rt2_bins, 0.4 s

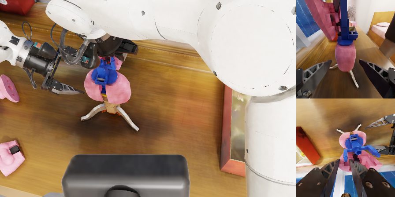R 436 64 304, 26 -13 -96, 39 92 -2, 28. L 440 177 182, -16 -85 -50, -98 20 -2, 82. Camera 0 -25 854, 49 2 -87, 2 -100 -1

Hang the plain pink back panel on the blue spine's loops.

0 128 130 128 128 129 138 255 128 128 128 128 128 128 0
